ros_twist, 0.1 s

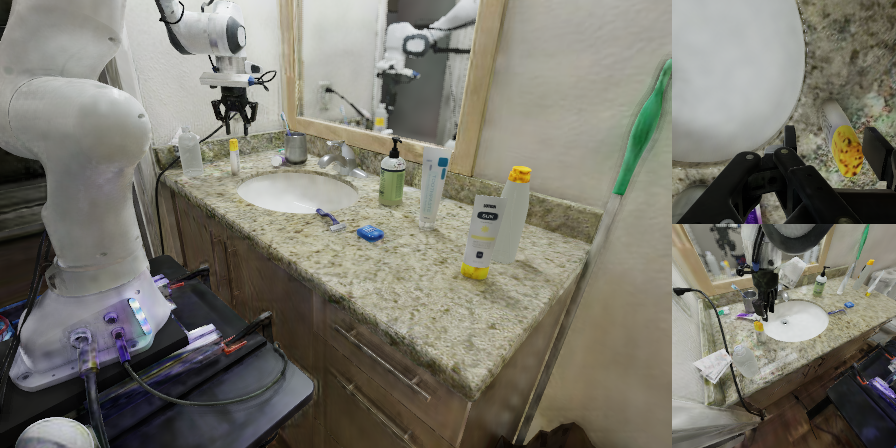R 500 418 150, -1 2 -100, -63 77 3, 54. Camera -85 -583 379, 65 62 -44, 70 -72 2

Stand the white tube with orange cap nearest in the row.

twist: {linear: {x: -0.010, y: 0.091, z: -0.005}, angular: {x: -0.01, y: -0.02, z: 0.07}}
gripper: {position: 0.054}
